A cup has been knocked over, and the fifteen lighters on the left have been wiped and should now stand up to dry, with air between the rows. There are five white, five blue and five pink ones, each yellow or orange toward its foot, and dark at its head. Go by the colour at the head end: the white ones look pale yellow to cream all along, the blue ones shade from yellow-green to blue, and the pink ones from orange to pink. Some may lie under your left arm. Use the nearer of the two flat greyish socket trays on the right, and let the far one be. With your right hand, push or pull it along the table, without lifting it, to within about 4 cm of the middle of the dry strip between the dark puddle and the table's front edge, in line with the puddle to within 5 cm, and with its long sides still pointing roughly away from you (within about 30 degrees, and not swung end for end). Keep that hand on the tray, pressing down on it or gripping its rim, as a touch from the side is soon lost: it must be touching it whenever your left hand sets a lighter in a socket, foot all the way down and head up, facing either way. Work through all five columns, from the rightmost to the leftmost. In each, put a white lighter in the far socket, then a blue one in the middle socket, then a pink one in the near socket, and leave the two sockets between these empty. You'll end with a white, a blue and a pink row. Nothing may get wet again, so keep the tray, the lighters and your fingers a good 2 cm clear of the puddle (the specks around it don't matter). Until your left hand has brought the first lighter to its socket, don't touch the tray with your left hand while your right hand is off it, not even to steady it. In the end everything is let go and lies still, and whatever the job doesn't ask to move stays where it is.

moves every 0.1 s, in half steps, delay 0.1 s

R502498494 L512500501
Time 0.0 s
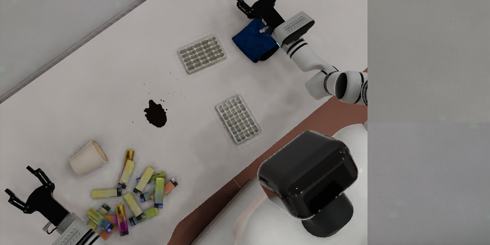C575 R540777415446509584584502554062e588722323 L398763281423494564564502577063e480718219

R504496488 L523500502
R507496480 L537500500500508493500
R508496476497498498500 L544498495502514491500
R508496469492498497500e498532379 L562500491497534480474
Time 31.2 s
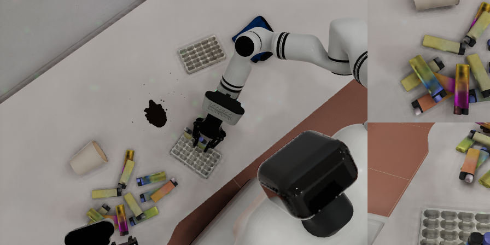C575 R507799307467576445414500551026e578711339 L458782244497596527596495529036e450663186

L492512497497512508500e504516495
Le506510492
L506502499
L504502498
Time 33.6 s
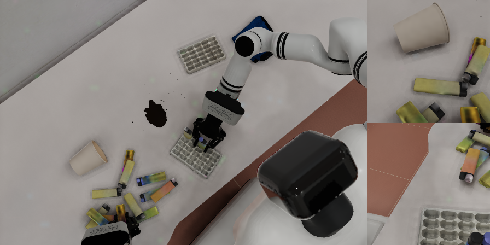C575 R507799307467576445414500551026e578711339 L455796261488580558598500521022e467690175

L500500497497500500479
hold
hold
hold
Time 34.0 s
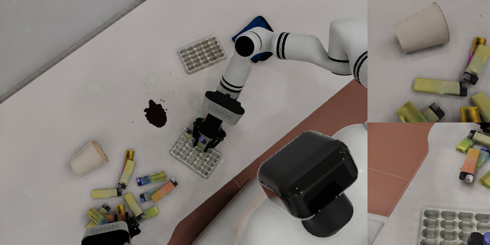C575 R507799307467576445414500551026e578711339 L455795261487581558598500521022e467689175

hold
L503482502
L509462504
L528448519509490492490
L545448526513480482490
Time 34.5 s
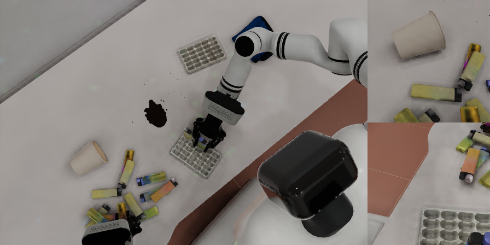C575 R507799307467576445414500551026e578711339 L457790263488580558597499522022e467688174

L562462531520468463490
L565472536526456449490
L561480536523454442490
L564482541521456436490
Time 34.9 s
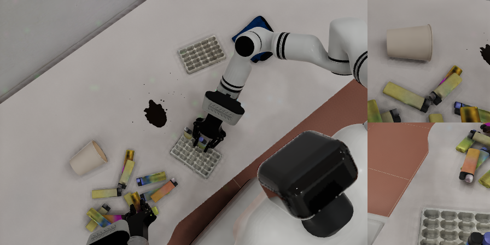C575 R507799307467576445414500551026e578711339 L469783269494574567583467544022e474689170

L562488541514458435490
L562490544509460434490
L562492547506462432490
L561494546502464431490
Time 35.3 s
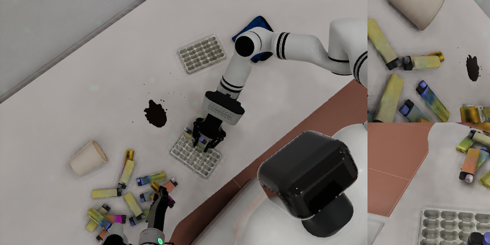C575 R507799307467576445414500551026e578711339 L481781276505568573546434559022e474692171

L558496546496466432490
L556498545492468431490
L555500544487470430490
L550500543484470431490
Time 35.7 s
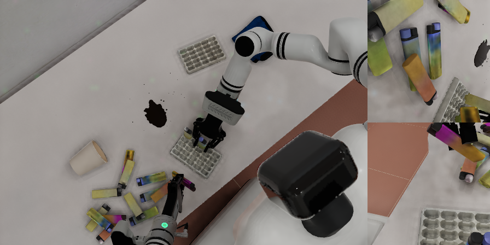C575 R507799307467576445414500551026e578711339 L495782284522565573482429568022e466695182

L545502544479472434490
L536502545477474438490
L533500550479478444490
L539500552481482448490
